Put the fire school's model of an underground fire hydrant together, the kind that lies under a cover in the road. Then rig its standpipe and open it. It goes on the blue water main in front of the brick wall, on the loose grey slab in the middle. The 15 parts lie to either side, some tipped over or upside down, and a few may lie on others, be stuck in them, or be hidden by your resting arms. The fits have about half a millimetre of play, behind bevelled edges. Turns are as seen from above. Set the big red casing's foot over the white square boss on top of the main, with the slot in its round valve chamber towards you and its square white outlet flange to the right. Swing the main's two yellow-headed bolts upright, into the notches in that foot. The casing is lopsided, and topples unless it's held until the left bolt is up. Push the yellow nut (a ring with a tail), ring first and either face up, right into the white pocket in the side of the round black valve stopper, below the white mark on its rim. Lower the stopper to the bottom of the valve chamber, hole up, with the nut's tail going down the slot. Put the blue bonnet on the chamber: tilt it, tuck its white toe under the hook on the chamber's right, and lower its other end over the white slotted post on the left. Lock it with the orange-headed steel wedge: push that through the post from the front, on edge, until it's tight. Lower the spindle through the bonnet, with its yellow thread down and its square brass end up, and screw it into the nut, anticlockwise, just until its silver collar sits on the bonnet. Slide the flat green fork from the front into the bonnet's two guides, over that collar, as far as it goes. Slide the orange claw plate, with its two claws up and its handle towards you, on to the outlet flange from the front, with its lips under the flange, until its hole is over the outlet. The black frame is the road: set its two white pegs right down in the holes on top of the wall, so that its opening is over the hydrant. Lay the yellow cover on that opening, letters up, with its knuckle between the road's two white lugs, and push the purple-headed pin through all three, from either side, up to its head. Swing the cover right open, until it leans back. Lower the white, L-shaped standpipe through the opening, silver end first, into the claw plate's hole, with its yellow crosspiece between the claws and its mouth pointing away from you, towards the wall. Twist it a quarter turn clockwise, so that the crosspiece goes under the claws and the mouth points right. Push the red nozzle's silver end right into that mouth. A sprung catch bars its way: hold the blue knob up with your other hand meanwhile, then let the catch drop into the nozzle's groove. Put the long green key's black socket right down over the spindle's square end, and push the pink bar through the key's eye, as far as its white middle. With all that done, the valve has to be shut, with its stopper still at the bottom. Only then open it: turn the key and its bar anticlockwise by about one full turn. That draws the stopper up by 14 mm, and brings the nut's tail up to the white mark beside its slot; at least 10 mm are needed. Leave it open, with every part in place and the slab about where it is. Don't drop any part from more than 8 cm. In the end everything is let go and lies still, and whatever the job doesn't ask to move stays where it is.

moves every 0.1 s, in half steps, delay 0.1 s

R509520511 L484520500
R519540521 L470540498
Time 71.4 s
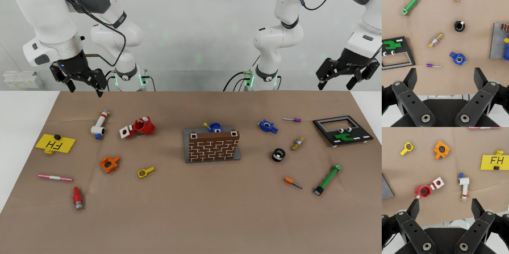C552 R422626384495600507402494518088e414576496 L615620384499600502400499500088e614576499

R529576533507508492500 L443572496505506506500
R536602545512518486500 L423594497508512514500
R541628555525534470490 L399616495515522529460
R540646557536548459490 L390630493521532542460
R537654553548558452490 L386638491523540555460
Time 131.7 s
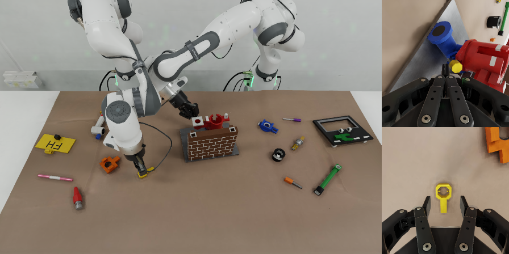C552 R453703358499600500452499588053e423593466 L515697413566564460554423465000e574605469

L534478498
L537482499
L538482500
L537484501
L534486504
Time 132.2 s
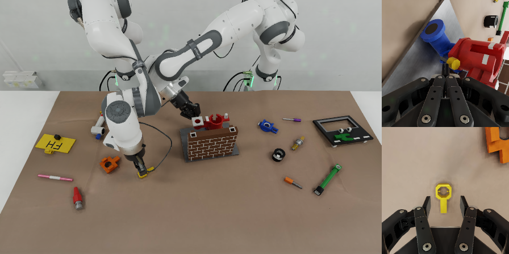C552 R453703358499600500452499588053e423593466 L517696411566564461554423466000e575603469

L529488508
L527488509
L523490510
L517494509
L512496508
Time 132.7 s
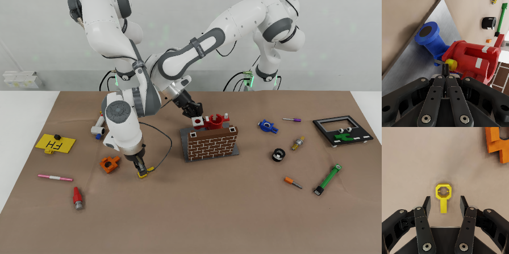C552 R453703358499600500452499588053e423593466 L519694411566564461554424466000e577601470

L511500504
L508502501
L506504498
L503506498
L503506498
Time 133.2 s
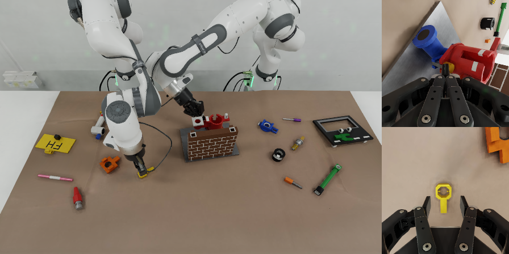C552 R453703358499600500452499588053e423593466 L520693412565564460554423465000e579599471

L503506498
L485484510
L467462523
L444428539
L419396549
L450366534483484521500
L492350516467466542500
L553372489453446557500
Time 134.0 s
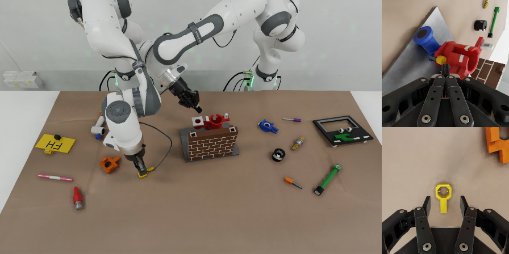C552 R453703358499600500452499588053e423593466 L515680417565565461557424469000e579596476

L593396470447436568500
L615436462443428570540
L622462464444424567540
L617480471445420566540
L608486476447420565540
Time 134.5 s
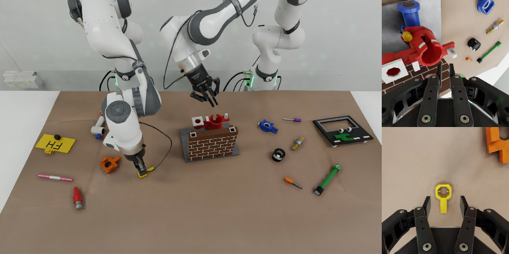C552 R453703358499600500452499588053e423593466 L531665410550580467586454520020e595580493

L599488477451416564539
L593488480456414563527
L588490479460412562515
L581494477463412563500
L577498475468410563500
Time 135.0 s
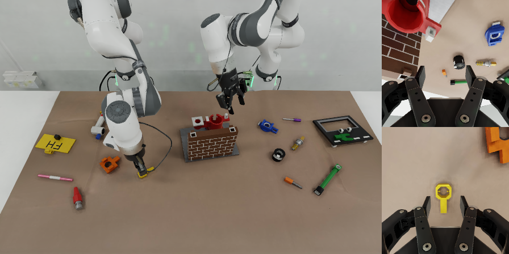C552 R453703358499600500452499588053e423593466 L553666403534589469569499573065e602575514

L574502474473408562500
L573506473479408560500
L572508471482406558500
L570514470486406557500
L572518469492404557500
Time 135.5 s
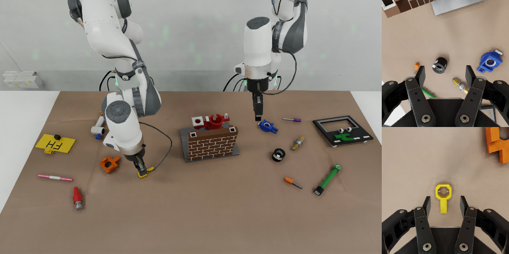C552 R453703358499600500452499588053e423593466 L572668397515595473509526596065e605574522

L574524464496404557500
L576528460501404556500
L580544452505404552500
L581562444511404553500
L562588436512420544500
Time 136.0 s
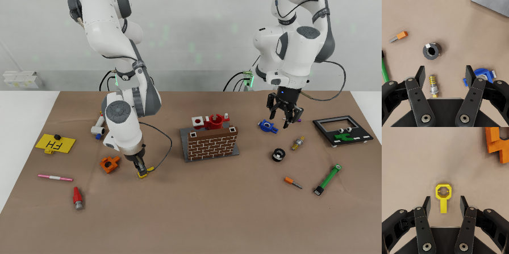C552 R453703358499600500452499588053e423593466 L593674391496597476441517579065e607574519

L544608430513438536500
L508612435510462523500
L478606443508482514500
L459582448505492509500
L453562453502498506500
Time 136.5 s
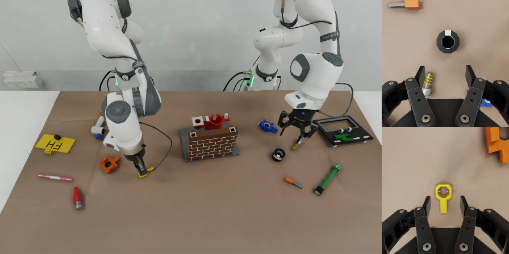C552 R453703358499600500452499588053e423593466 L606692385488597479417502556065e612575504

L452536459
L453518466
L455506469
L456500471
L456500471
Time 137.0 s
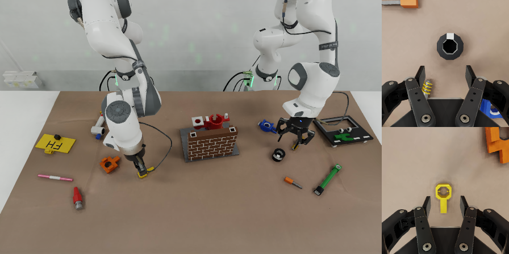C552 R453703358499600500452499588053e423593466 L605698383487597479416501555065e613576498

L458502472
L463504476
L475506481
L490506490
L502504496
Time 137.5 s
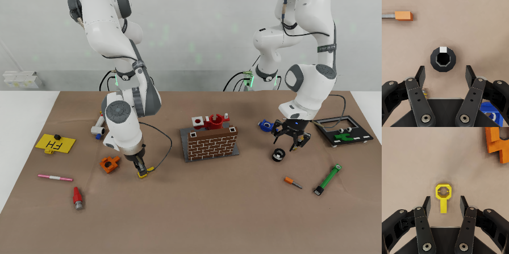C552 R453703358499600500452499588053e423593466 L599698380485597479416499555065e613577495

L507500502
L508498504
L508496504
L508496504
L507496505
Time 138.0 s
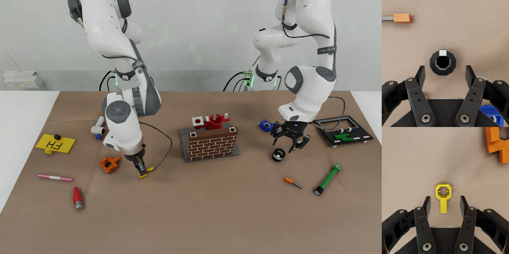C552 R453703358499600500452499588053e423593466 L599699379485597479417499555065e614577494

L507496505
L504496505
L504496505
L502496506
L501496504
L501496504
L501496504
L501496504
L501498507
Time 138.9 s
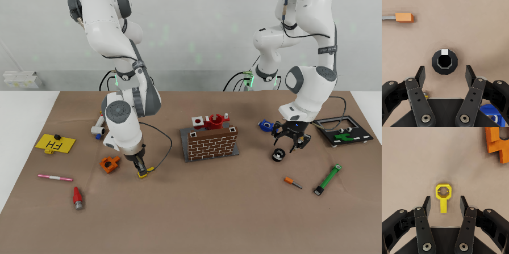C552 R453703358499600500452499588053e423593466 L600699379485597479417499555065e614577494

L501500507
L501502507
L501502507
L501502504
hold
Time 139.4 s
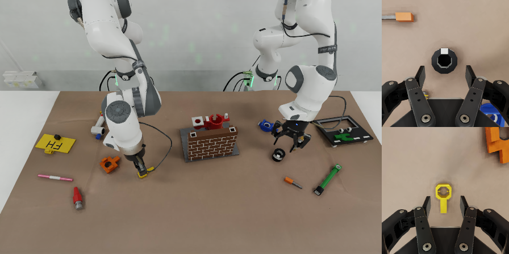C552 R453703358499600500452499588053e423593466 L600698379486597479417500555065e613577494

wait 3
L498512497
L493524495
L491534492
L489542486
L487548480
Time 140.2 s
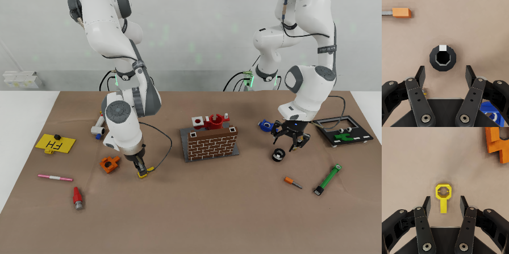C552 R453703358499600500452499588053e423593466 L600700381486597480417499555065e614577494

L485552474
L483554472
L480554472
L482542474
L482532474
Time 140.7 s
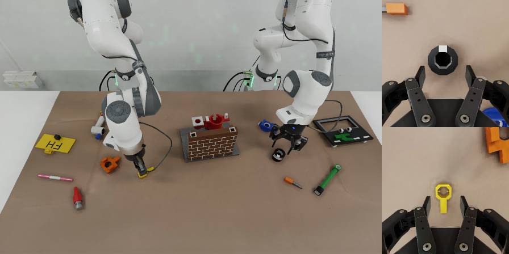C552 R453703358499600500452499588053e423593466 L600706381487597480416500555065e614578491

L485522474
L485516474
L486516476
L486516476
L487516477497500502460
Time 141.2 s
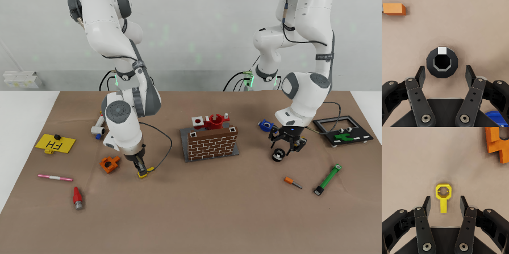C552 R453703358499600500452499588053e423593466 L599707380487597480416500555065e614579489

L489514480500500503460
L494508487500500503460
L497502492501500502460
L500502500501500502460
L501504504501500502460
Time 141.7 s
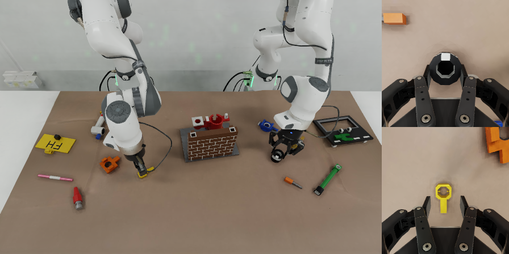C552 R453703358499600500452499588053e423593466 L598709377486597478417500555047e615580486

L501502507
L501502507
L501502507
L501502507
L501502507
L501502507
L501502507
L501502507
L501502507
L501502507
L501504507
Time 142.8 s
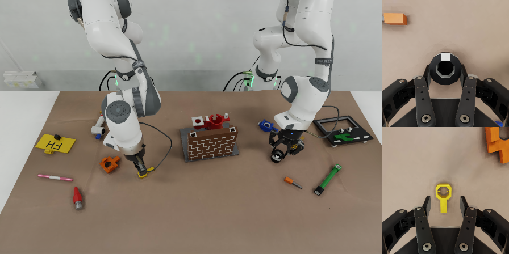C552 R453703358499600500452499588053e423593466 L598709377485596478416499554047e615580486

L501504507
L501478507
L501454507
L497414512
L494376515
L473354547497526492490
L451350583496548488490
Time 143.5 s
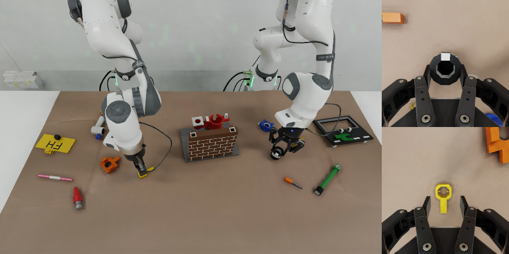C552 R453703358499600500452499588053e423593466 L596703379484597482417496556047e614578490

L434376616498574484490
L426406638498590484490
L426436642498598484490
L433454637497600487490
L438462628498602491490
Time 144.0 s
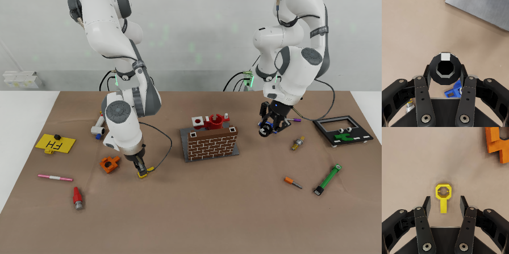C552 R453703358499600501452499588053e423593466 L582688399485599494455498589047e609574509

L440466621498604494490
L442468617499604498490
L443470614500604503490
L443472614499602506490
L443474614499602508490
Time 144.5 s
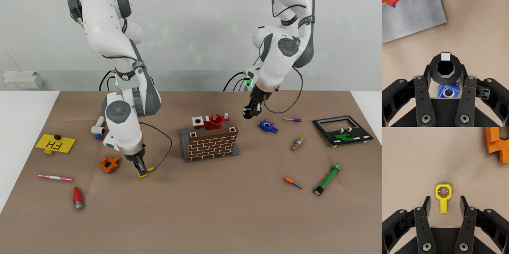C552 R453703358499600501452499588053e423593466 L568687421488599510522493597047e609574520

L438478621500602513490
L434484626500602516490
L432498633499596518490
L430512634501590520490
L447538611498568517490
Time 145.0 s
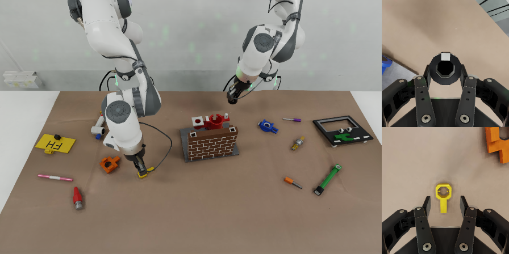C552 R453703358499600501452499588053e423593466 L553688444490597524578493562047e611574526

L463556583497546512490
L484566544492524509490
L492568516492512506490
L497562500492506503490
L494552492494502502490
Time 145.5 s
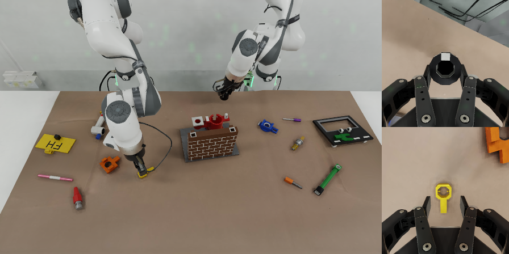C552 R453703358499600501452499588053e423593466 L548700459491596528591497541047e611574526

L490532490495502504490
L487514490494502505490
L488500492494502505490
L490492490492502503490
L490490490492502503490
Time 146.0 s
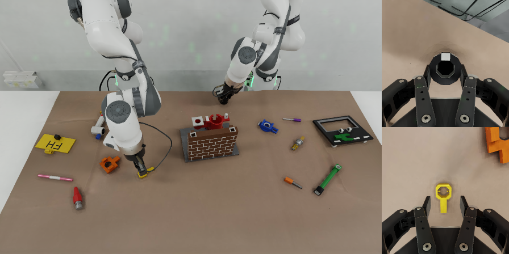C552 R453703358499600501452499588053e423593466 L548707459491595528591496541047e609574521

L490490490492502503490
L491490492492502503490
L496490495
L500490497
L503492498
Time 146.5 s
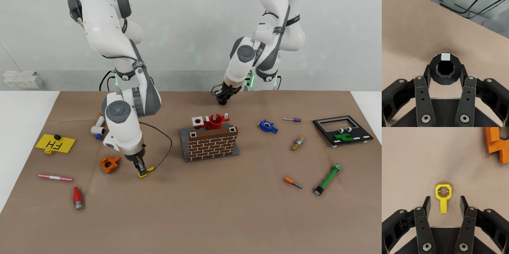C552 R453703358499600500452499588053e423593466 L546707458490596526592499540047e609574521

L504492499
L504494499
L504496502
L504498505
L505500506
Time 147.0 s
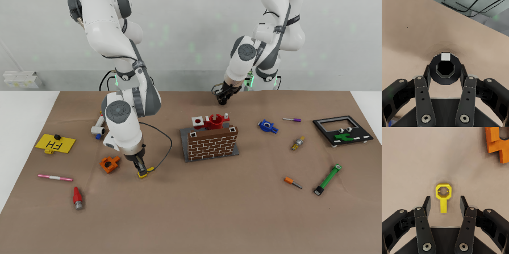C552 R453703358499600500452499588053e423593466 L546705457489596524592500540047e610574522

L505502506
L504502505
hold
hold
hold
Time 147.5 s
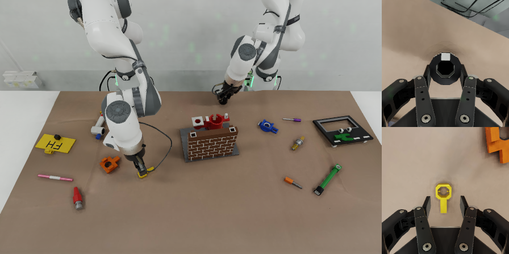C552 R453703358499600500452499588053e423593466 L547706458490596525592500540047e610574522

hold
L498502501
L498506501
L498510501
L501514502
L500518500
L499520498
L498518497
L495514494
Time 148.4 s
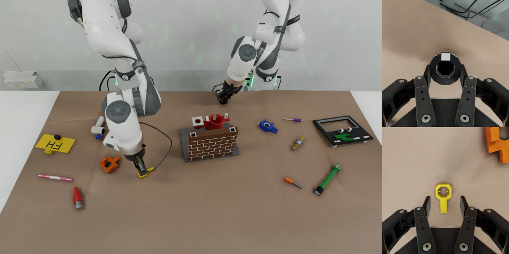C552 R453703358499600500452499588053e423593466 L548707459490596525592499540047e610574522

L493512495
L492512493
L492512493
L493512495
L495512497
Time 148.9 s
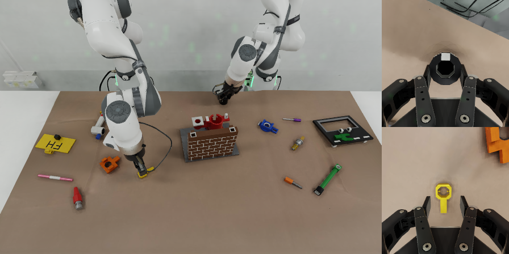C552 R453703358499600500452499588053e423593466 L548707459490596524592500540047e610574522

L496510498
L496508498
L496504498
L496500498
L496500498
